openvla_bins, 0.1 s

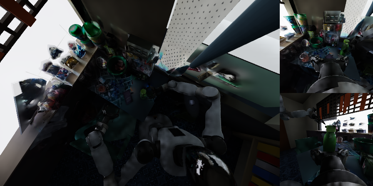R 55 13 1083, -95 30 12, -28 -95 17, 101. L -226 120 903, 26 -66 70, 95 30 -7, 102. Camera 1192, 0 -17 -98

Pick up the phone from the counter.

133 126 127 128 128 128 255 128 128 128 128 128 128 255
